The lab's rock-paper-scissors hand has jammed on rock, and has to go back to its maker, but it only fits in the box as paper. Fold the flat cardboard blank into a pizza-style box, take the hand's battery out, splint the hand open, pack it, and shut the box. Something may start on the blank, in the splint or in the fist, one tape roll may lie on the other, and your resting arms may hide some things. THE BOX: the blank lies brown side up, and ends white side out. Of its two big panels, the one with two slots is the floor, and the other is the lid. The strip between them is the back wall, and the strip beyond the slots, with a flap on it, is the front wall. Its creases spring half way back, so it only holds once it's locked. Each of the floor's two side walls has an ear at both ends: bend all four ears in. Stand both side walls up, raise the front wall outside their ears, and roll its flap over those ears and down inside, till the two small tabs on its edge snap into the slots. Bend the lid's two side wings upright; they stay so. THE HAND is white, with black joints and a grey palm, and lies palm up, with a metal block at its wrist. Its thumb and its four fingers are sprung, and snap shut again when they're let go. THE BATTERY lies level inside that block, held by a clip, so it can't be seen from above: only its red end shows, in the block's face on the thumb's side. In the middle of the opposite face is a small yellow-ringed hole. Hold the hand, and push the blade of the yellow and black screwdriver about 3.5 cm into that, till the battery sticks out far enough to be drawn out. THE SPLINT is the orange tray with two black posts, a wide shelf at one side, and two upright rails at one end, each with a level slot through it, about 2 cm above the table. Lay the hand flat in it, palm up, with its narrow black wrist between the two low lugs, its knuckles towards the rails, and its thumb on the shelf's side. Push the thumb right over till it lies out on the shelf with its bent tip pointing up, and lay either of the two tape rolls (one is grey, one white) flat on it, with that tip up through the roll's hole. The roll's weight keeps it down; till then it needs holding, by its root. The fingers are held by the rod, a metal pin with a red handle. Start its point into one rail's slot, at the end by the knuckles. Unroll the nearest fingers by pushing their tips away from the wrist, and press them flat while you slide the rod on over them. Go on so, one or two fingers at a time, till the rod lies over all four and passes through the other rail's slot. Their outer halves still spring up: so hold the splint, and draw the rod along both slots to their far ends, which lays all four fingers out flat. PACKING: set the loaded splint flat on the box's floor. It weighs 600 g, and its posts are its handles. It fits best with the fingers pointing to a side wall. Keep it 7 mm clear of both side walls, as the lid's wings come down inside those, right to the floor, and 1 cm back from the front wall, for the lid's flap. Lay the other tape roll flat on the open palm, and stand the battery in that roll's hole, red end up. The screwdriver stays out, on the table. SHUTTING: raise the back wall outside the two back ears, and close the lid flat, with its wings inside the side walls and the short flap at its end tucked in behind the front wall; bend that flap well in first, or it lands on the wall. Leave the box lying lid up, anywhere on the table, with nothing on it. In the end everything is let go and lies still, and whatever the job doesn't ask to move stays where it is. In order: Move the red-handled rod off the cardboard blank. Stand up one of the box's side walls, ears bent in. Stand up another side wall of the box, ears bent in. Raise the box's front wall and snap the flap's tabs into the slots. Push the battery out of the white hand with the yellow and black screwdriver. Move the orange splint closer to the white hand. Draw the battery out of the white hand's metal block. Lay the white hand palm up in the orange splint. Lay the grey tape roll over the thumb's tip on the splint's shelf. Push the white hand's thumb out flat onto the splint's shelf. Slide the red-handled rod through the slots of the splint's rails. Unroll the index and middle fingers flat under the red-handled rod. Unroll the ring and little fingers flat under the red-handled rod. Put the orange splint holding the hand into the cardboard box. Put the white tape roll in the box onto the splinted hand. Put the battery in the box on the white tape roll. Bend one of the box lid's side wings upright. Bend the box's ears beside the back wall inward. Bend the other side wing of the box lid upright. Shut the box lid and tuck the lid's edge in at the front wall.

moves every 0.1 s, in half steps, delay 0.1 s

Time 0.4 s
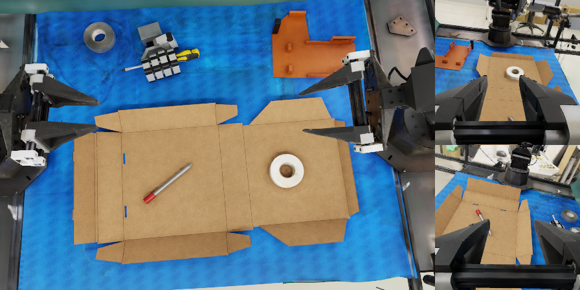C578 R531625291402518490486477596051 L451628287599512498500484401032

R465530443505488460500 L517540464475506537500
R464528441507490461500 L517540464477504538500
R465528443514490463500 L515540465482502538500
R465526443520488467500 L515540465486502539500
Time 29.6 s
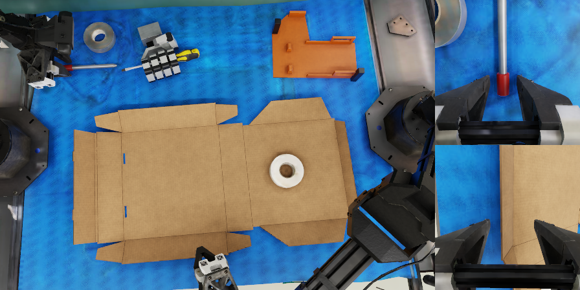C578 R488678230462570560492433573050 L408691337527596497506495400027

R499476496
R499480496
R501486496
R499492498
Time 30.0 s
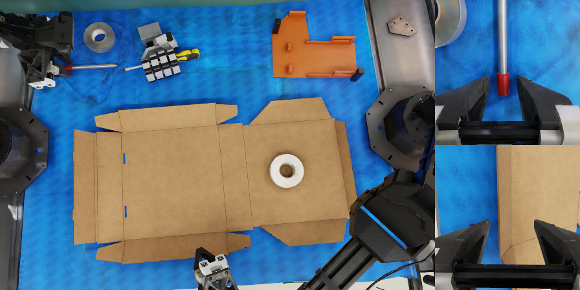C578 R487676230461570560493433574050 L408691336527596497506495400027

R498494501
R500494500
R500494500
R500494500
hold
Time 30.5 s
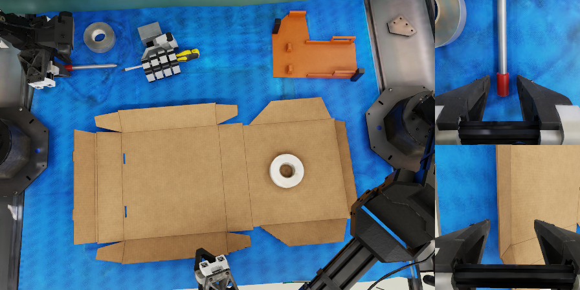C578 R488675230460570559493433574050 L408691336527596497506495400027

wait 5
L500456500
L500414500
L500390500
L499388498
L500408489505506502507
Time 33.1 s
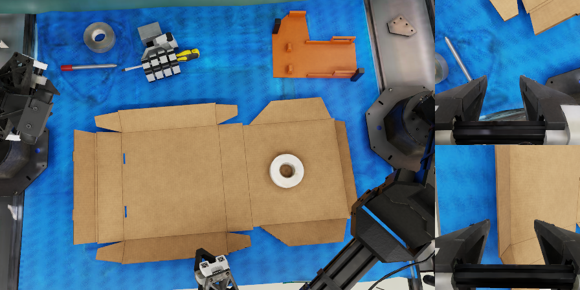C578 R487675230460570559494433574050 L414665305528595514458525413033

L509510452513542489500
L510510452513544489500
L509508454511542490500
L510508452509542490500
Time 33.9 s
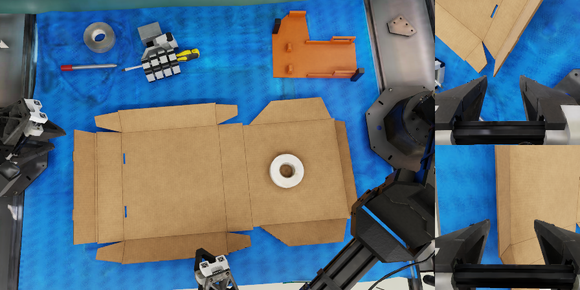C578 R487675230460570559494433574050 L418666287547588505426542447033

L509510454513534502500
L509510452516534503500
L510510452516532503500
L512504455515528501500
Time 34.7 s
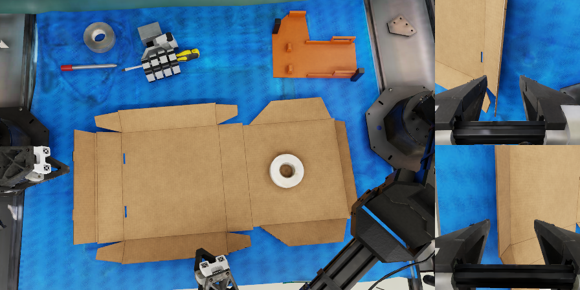C578 R487675230460570559494433574050 L420668272546589501413545482033

L509498484506506498500
L510498480506508498500
L510498480506508498500
L510498480506508498500
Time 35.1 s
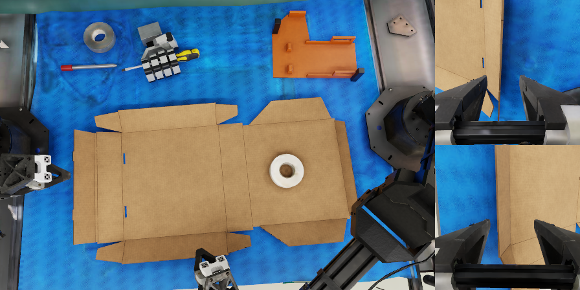C578 R487675230460570559494433574050 L421668269546589501412546486033

L508498482506508498500
L508498487506506498500
L506498494
L505498496
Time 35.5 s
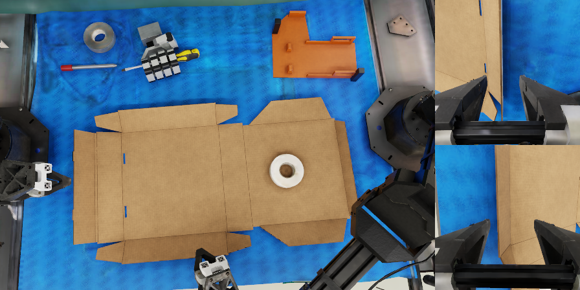C578 R487675230460570559494433574050 L421669267546589502412546491033

L506498498
L506498498
L506498498
L506498498
L506498498
L506498498
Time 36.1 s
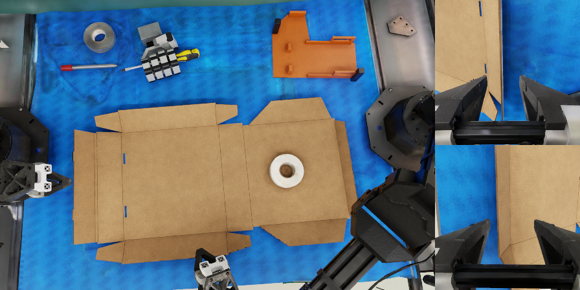C578 R487675230460570559494433574050 L421669267546589502412546491033

L506498498
L503498497
hold
hold
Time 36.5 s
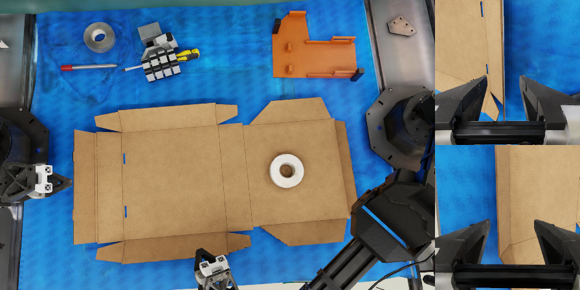C578 R487675230460570559494433574050 L422668267547588502412547492033

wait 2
R493520509 L509514501
R484538521 L518530502
R478554529501500497500 L524542506
R477564536 L524548513
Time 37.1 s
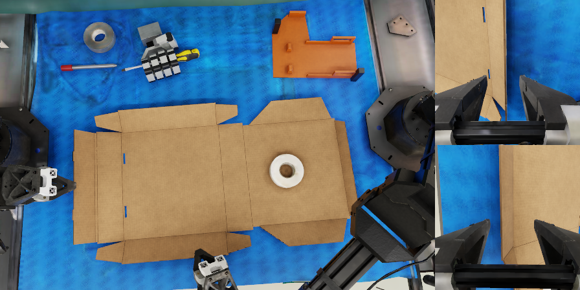C578 R487676229459570558493434575050 L424670265547588501412547492033

R479560537 L522548513
R486558533505502496500 L520550514
R492548526505502496500 L510536511
R495544523505502496500 L501520510
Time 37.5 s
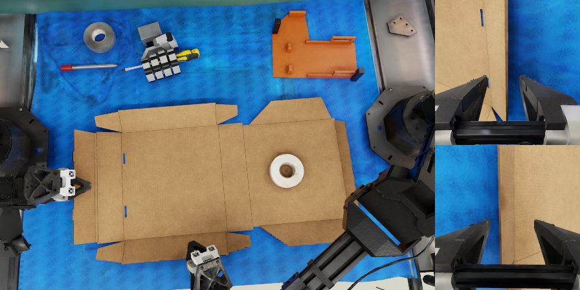C578 R483681233458571557493435575050 L429677266547588501412547492033

R499538520505502496460 L497508510501500502466
R499534520505502496460 L495508510501498502466
R502532516505502496463 L494508513501498502481
R502530516505502496482 L493508511
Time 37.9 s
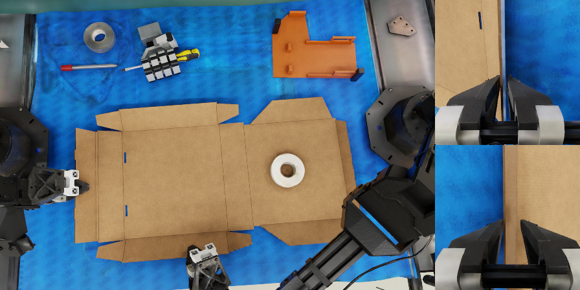C578 R482683233458571557493435575011 L429678266547588501412547492002

R502530516505502496500 L495506510
R502528516505502496500 L495506510
R502530516505504496500 L494506508
R502528516505504496498 L494506508
R502528516505504496498 L494506508
R502528516505502496498 L494506508
R502528516505502496498 L494506508
R501530515505502496498 L494506508
R502530516505504496498 L494506508
R502528516505504496498 L493506511
R502528516505504496498 L494506508
R502528516505502496498 L494506508
R502528516505502496498 L499506509500498517498
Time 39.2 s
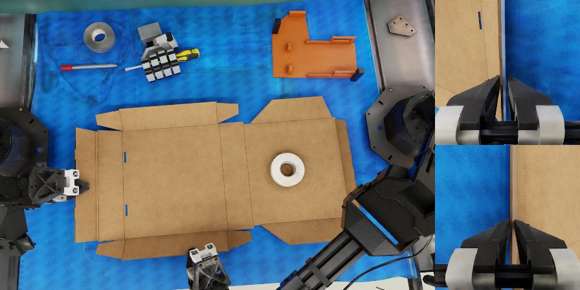C578 R482683233458570557493434575003 L429678266547588501412547492002

R501528515503502497498 L501504510499498532498
R503530516504504494498 L508502510496496542498
R503530514502504495498 L508500506493494545498
R503528514503504497498 L508500504493494547498
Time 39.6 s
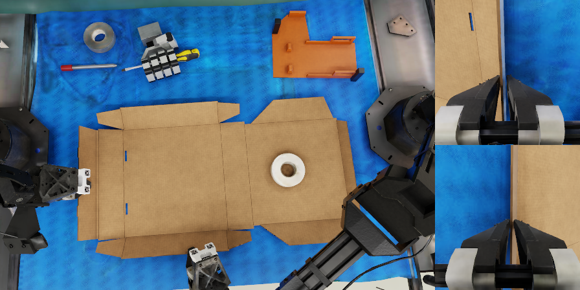C578 R482683234458570558493434575003 L430679267530595501405530493002

R503528514 L508498504493494547498
R503530514502502495498 L508496504493496545498
R503530514502502495498 L508496504495496544498
R503530514 L510496503495496544498
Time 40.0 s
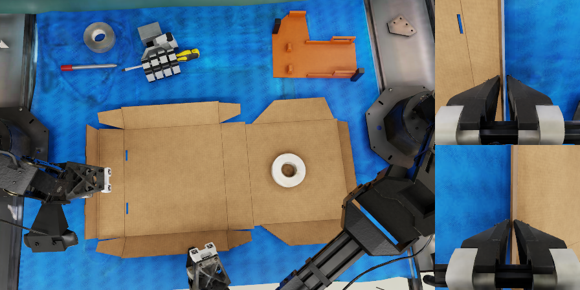C578 R482683234458570558493434575003 L433678267502600499400502493002

R503530514503504497498 L510496503495496544498
R503530514502504495498 L508496504495496544498
R503530514502504495498 L508496504495496544498
R502528512 L508496504495496544498
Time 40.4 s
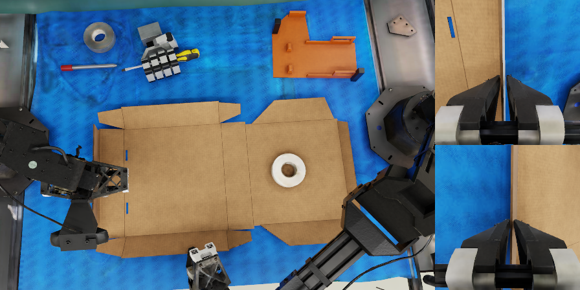C578 R482683234458570558493434575003 L435679268474597498404474492002

R503530514 L508498504493496545498
R502528512 L508498504492496543498
R502530512 L508496504494496543498
R502528512 L510494503494496543498
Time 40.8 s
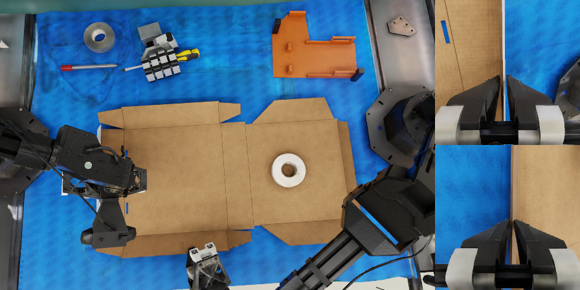C578 R482683234458570558493434575003 L437680268449586496414449493002

R500528513 L510494503494496543498
R502528512 L510494503492496543498
R502528512 L510492503492494543498
R502530512 L506490504495494527498
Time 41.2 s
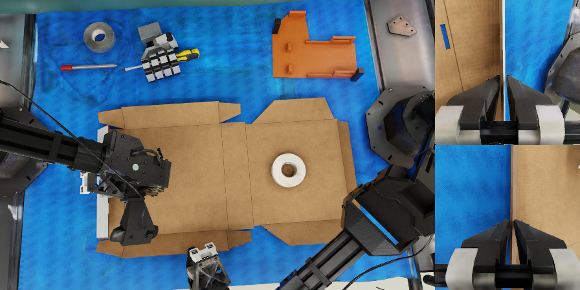C578 R482683234458570558493434575003 L439681268427568495432427494002

R502528512 L503488503496494512498
R500528513 L499484503497496491528
R500528513 L495484504498496475528
R500528513 L491480503498496465519
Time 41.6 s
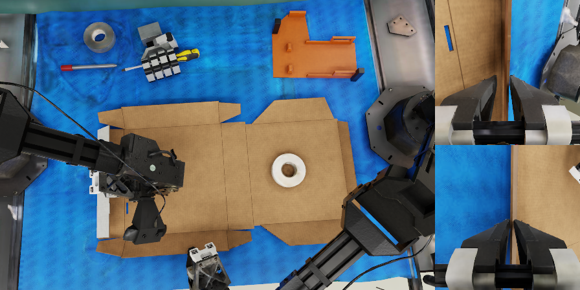C578 R482683234458570558493434575003 L440682268423564494436423493018

R500528513 L488476502497498463500
R500528513 L487476500498500465500
R502526512 L485480499500500464500
R502528512 L495468498499502475500
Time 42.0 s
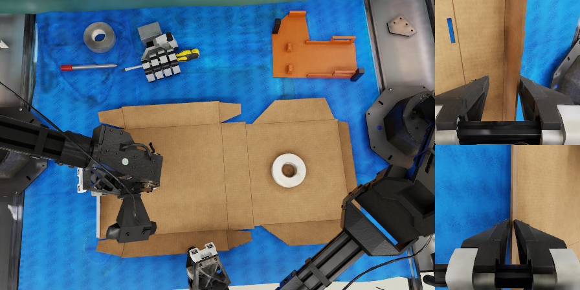C578 R482683234458570558493434575003 L439680269438579494422438491029

R502528512 L506458498498502488500
R502528512 L509454501
R502528512 L508462499
R502528512 L506466500
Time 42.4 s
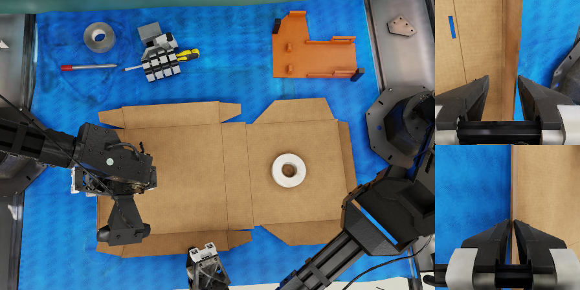C578 R482683234458570558493434575003 L440676269443582495418443491029

R502526512 L509466501496500495500
R502526512 L509466501496500495500
R502526512 L509466501496500495500
R502526512 L507468502496498495500
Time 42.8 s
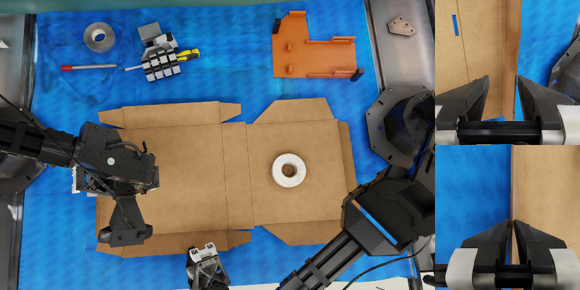C578 R482683234458570558493434574003 L442674268443582495418443492029

R502526512 L507468502494498496500
R502526512 L507468502494498496500
R502526512 L503472503496498495500
R502526512 L501476502
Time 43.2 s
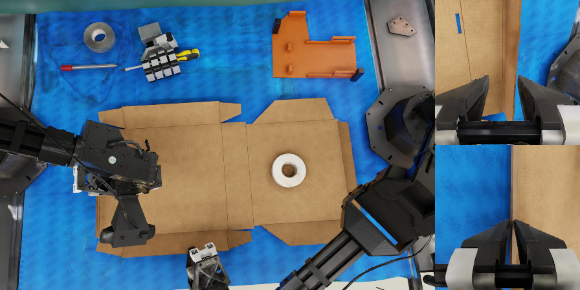C578 R482683234458570558493434574003 L443671269443582495418443492029

R502526512 L499480503
R502526512 L499480503
R502526512 L499480503496498495500
R502526512 L499480503496498495500
R502526512 L499480503496498495500
R502526512 L499482503
R502526512 L499482503
R502526512 L498486501
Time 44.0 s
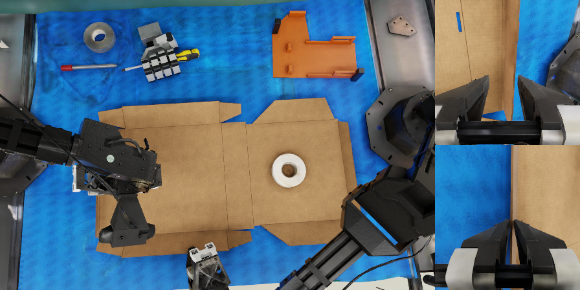C578 R482683234458570558493434574003 L444670269444583495418444491029

R502526512 L497488499
R502526512 L497488499
R502526512 L497488499
R502526512 L497490499
R502526512 L497490499
R502526512 L498492501
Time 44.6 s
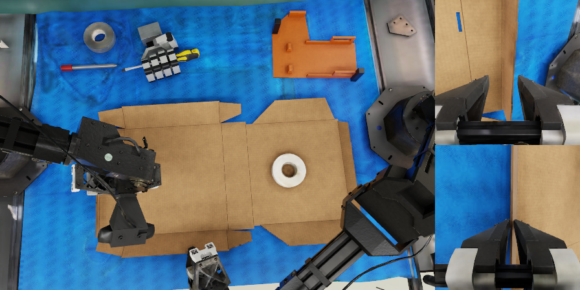C578 R482683234458570558493434574003 L444670269445583494417444491029

R502526512 L496494501
R502526512 L498494501
R502526512 L498494501
R502526512 L498494501
R502526512 L498494501
R502526512 L498494501
R502526512 L498496501
R502526512
R502526512
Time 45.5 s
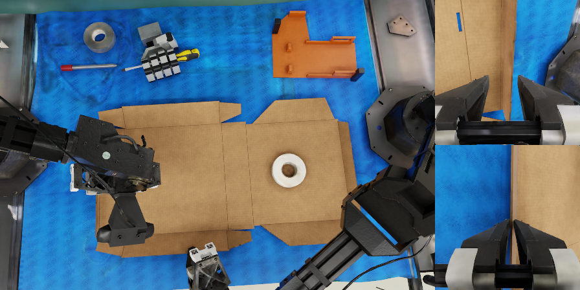C578 R482683234458570558493434574003 L444669269445583494417445491029

R502526512
R502526512
R502526512
R502526512 L497502491515492499470
R502526512 L493502479528484496470
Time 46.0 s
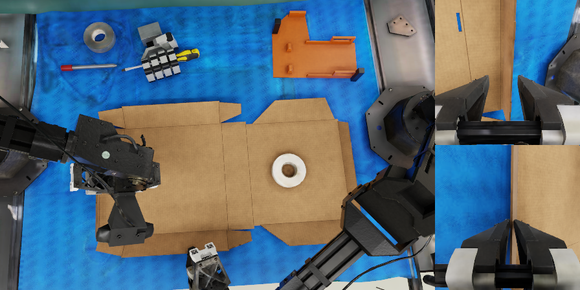C578 R482683234458570558493434574003 L444669269445584494417445490022

R502526512 L489502470538482493485
R502526512 L492500465538486488500
R502526512 L492502467537484485500
R502526512 L493500469536484483500
